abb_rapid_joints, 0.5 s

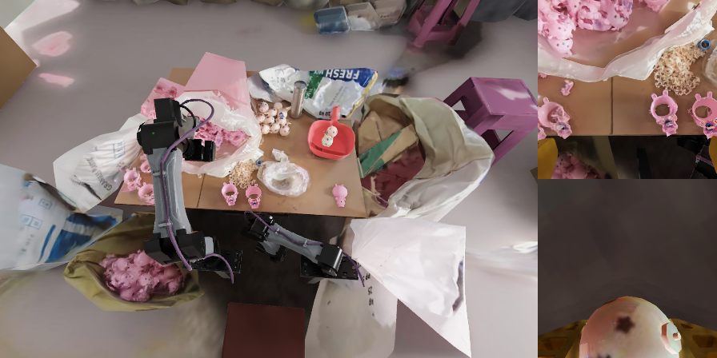R joints 67 189 67 37 24 95, 149 -41 24, 41 -10 -91, -47 -87 -12, 44. L joints 13 77 98 -84 5 12, 271 264 717, 47 2 -88, 1 -100 -1, 93. Camera -156 12 1336, 49 1 -87, 6 -100 2
T_ROB_R: MoveAbsJ [66.7,189.0,66.8,36.7,24.1,95.4], vmax, fine, tool0;
T_ROB_R: g_MoveTo 44.0;
T_ROB_L: MoveAbsJ [13.4,76.6,97.6,-83.7,5.2,11.6], vmax, fine, tool0;
T_ROB_L: g_MoveTo 93.0;

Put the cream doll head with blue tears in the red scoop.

T_ROB_R: MoveAbsJ [66.6,188.9,66.5,38.1,23.5,95.3], vmax, fine, tool0;
T_ROB_R: g_MoveTo 33.9;
